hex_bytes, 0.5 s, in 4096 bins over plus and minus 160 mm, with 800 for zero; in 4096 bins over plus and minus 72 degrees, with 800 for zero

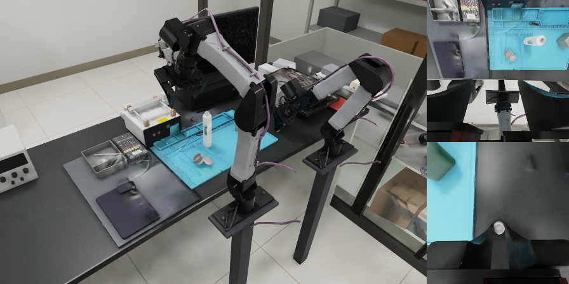R 285 828 1149, -46 77 45, 70 0 71, 21. L -98 524 882, -30 88 38, 78 0 62, 87. Camera 846, 0 62 78, 100 0 0

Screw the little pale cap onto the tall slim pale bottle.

9C96D26018BD7828B2FFF686ADE9126119AF6CB358
